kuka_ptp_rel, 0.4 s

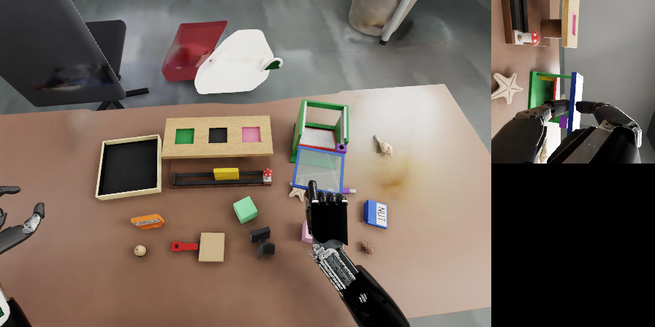R joints -5 -19 20 -119 90 36 -16, 337 -196 136, 98 -1 -19, 19 3 98, 6, tips 15 36 144, 1 62 141, -6 34 79, -21 38 75, -39 42 75. L joints -12 26 38 -116 -24 13 -30, 348 380 203, 82 -39 -42, 56 69 46, 39, tips -45 13 140, -33 75 137, -20 31 71, -5 35 68, 12 40 69. Camera 134 -23 667, 46 -6 -89, -12 -99 0

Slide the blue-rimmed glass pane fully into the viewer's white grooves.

R: PTP_REL {A1 1.47, A2 2.38, A3 -1.47, A4 0.67, A5 -0.16, A6 -1.24, A7 -2.32}
R: GRIP(0.0)
L: GRIP(37.9)
